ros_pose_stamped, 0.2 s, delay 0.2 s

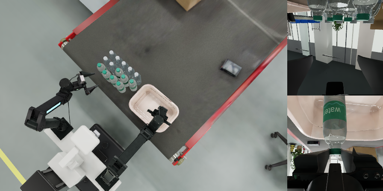R 574 -195 219, 80 16 -58, -19 98 1, 27. L 394 268 270, 90 -43 -6, 43 90 -1, 83. Camera 345 -237 1488, 16 16 -97, 71 -71 0
right_pose: {position: {x: 0.5743, y: -0.1947, z: 0.2186}, orientation: {x: -0.081, y: 0.884, z: 0.049, w: 0.457}}
right_gripper: {position: 0.0269}
left_pose: {position: {x: 0.3942, y: 0.2684, z: 0.2699}, orientation: {x: 0.157, y: 0.711, z: -0.153, w: 0.668}}
left_gripper: {position: 0.0829}

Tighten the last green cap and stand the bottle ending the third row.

right_pose: {position: {x: 0.5680, y: -0.1651, z: 0.2956}, orientation: {x: -0.120, y: 0.860, z: 0.071, w: 0.490}}
right_gripper: {position: 0.0000}
left_pose: {position: {x: 0.4000, y: 0.2318, z: 0.2691}, orientation: {x: 0.150, y: 0.712, z: -0.152, w: 0.669}}
left_gripper: {position: 0.0838}
